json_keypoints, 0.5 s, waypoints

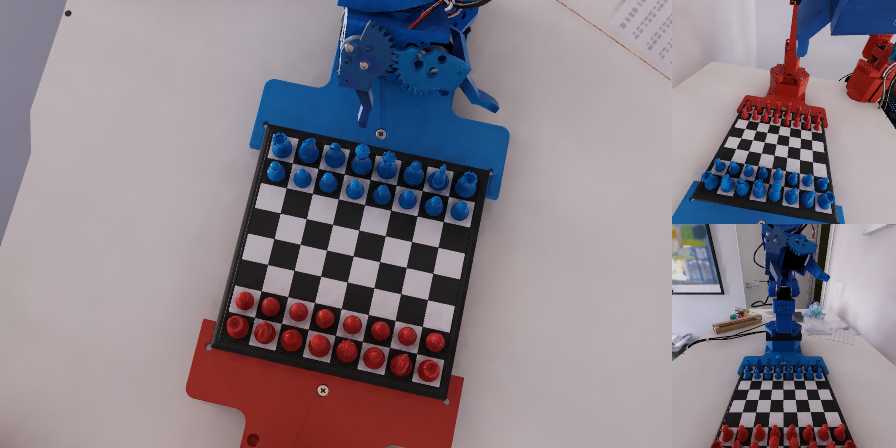R 131 7 183, 60 -1 -80, 8 -99 7, 66. Camera 329 11 701, -23 -5 -97, -20 98 0
{"arm": {"points": [58.3, 7.4, 279.1, 127.0, 49.6, 180.2, 134.3, -36.1, 186.3]}}

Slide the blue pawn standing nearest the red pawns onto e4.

{"arm": {"points": [116.3, 1.3, 226.8, 150.9, 21.7, 111.5, 153.2, -22.9, 113.0]}}
